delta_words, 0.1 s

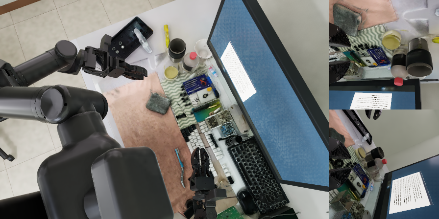R 142 1001 46, -2 22 98, 94 35 -6, 16. L -95 1005 376, 79 61 -2, 61 -78 11, 25. Camera 1199, 0 98 21, 100 0 0

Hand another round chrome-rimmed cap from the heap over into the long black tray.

R left 28 up 35 away 41 tipaway 12 ccw 5 tipleft 2 close 16 L right 37 up 22 near 46 tipnear 11 cw 4 tipright 12 open 1
